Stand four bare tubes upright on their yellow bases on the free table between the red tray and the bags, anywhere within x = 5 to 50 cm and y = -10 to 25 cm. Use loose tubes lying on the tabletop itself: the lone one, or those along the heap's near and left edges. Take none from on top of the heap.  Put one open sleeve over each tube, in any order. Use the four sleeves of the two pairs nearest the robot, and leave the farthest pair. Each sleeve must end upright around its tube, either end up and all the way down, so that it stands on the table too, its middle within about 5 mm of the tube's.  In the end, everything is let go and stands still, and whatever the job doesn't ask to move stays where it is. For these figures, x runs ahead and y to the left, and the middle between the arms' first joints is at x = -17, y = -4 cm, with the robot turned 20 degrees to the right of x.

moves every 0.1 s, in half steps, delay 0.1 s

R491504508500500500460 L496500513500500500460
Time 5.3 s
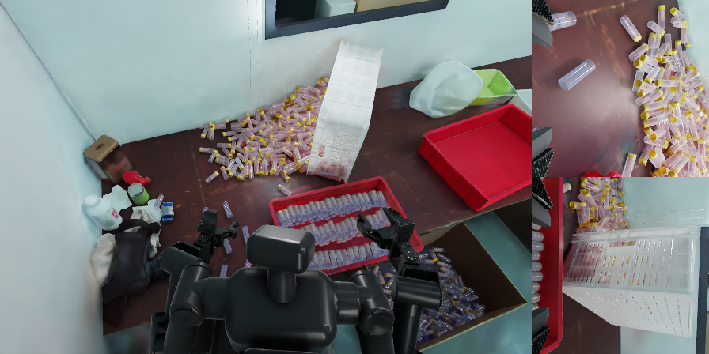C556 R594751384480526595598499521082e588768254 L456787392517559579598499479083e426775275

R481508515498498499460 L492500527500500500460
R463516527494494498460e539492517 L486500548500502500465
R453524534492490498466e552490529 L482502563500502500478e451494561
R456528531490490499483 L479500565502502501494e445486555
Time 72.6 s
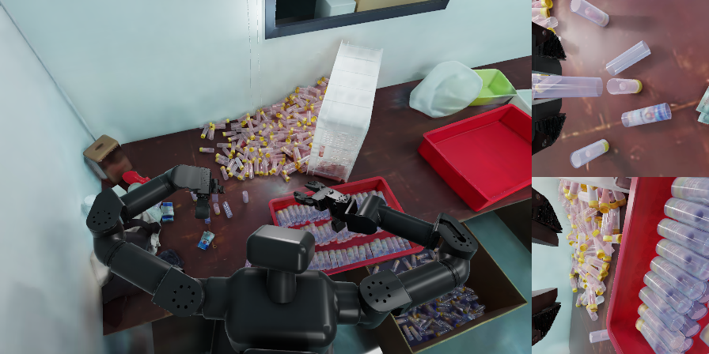C556 R534770417450554567420499440046e630712323 L444780421503590544400500505025e387701337

L502510501
L502502499
L502498501
hold
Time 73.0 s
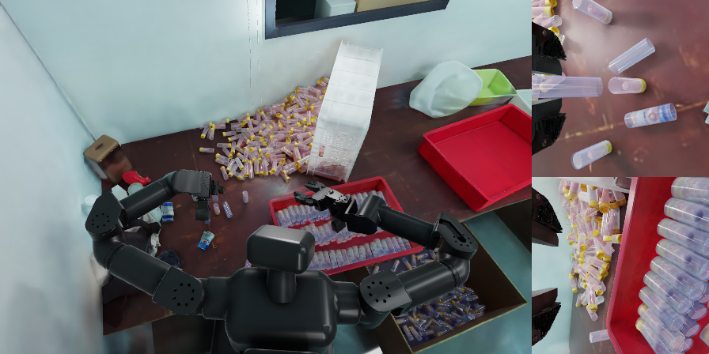C556 R534770417450554567420499440046e630712323 L444782422503588547400501505025e386703336

hold
L502504499
L503508497
L502512492
L502514492
L502510494
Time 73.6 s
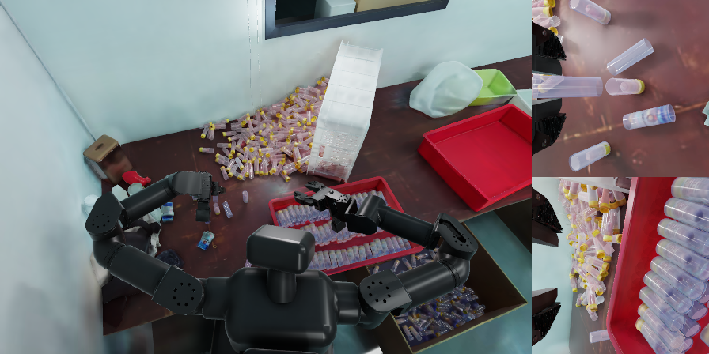C556 R534770417450554567420499440046e630712323 L444783422503588547400501505025e386704336

L501506490
L499506487
L498508487
L498504485
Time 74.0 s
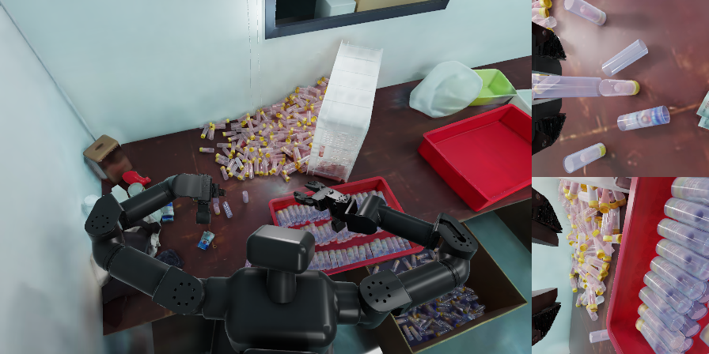C556 R534770417450554567420499440046e630712323 L444784420503588547400501505025e386704335

L498502485
L499502487
L499502487506500500490
L498502487512500501490
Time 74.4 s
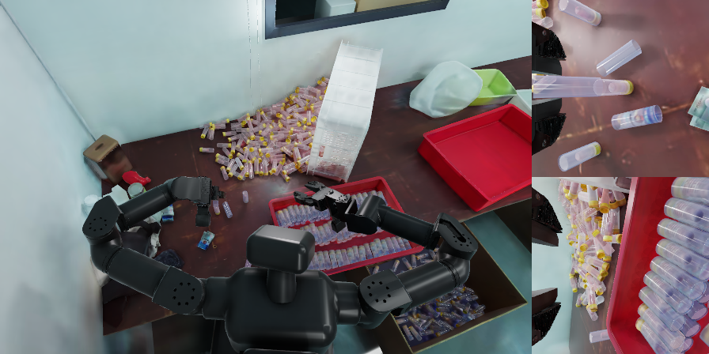C556 R534770417450554567420499440046e630712323 L444784418503588548400501505025e384705333

L499504487506500500490
L501504488511500499490
L499502489521500500490
L501508482521500498490
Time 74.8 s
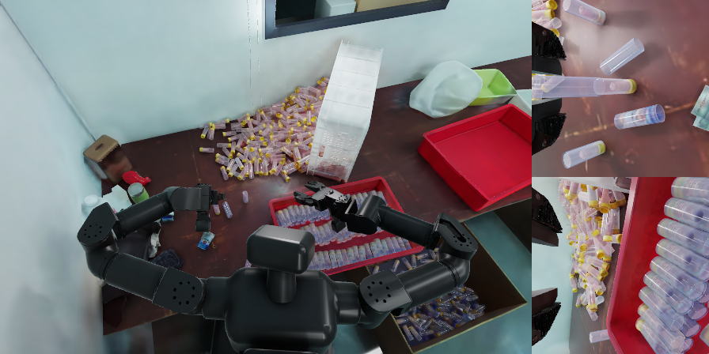C556 R534770417450554567420499440046e630712323 L444784417503583556400500505026e382707328

L501508484521500498490
L500510485521500498490
L502512484521500498490
L502516484519500499490
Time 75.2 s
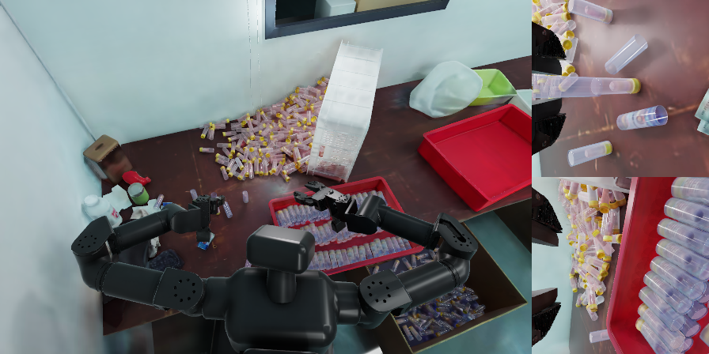C556 R534770417450554567420499440046e630712323 L443784415504571570400500505025e379710320

L502518486517502499490
L501516488511502499490
L501510490
L502502494
